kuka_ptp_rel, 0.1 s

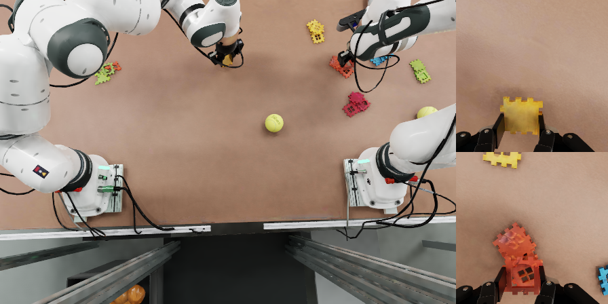R joints -3 9 11 -151 -6 159 -10, 415 -464 45, -2 -2 -100, 41 -91 1, 44. L joints -37 41 -15 -99 18 138 -87, 430 15 44, 2 1 -100, 43 -90 0, 44. Camera -168 23 1052, 22 -1 -97, -3 -100 0

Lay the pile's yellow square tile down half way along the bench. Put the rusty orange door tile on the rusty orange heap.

R: PTP_REL {A1 -0.02, A2 0.39, A3 -0.06, A4 0.09, A5 -0.19, A6 0.27, A7 0.10}
R: GRIP(4.2)
L: PTP_REL {A1 0.09, A2 0.08, A3 -0.01, A4 -0.21, A5 0.08, A6 0.42, A7 0.15}
L: GRIP(3.7)
